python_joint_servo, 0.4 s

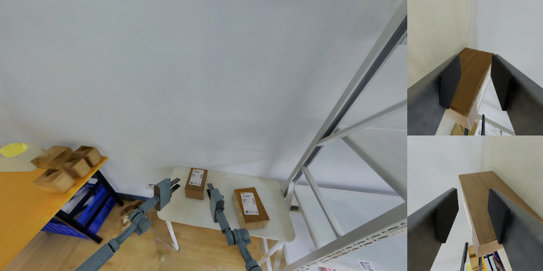R joints 120 -104 -97 -55 -4 -5 88, 656 -48 97, 93 23 -27, -29 4 -96, 37. L joints -108 -86 123 -78 7 9 -109, 693 158 97, 80 -47 -37, 38 -7 92, 38. Base. Camera 168 -1 883, 80 -1 -61, 0 -100 1
right.servo_j([2.091, -1.809, -1.699, -0.959, -0.067, -0.079, 1.539])
right.gripper.move(0.037)
left.servo_j([-1.885, -1.507, 2.149, -1.369, 0.114, 0.153, -1.895])
left.gripper.move(0.038)
base.move(0.000, 0.000, 0.000)

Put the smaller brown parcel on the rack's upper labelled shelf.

right.servo_j([2.145, -1.804, -1.691, -0.872, -0.067, -0.114, 1.552])
right.gripper.move(0.036)
left.servo_j([-1.928, -1.529, 2.149, -1.281, 0.105, 0.112, -1.889])
left.gripper.move(0.036)
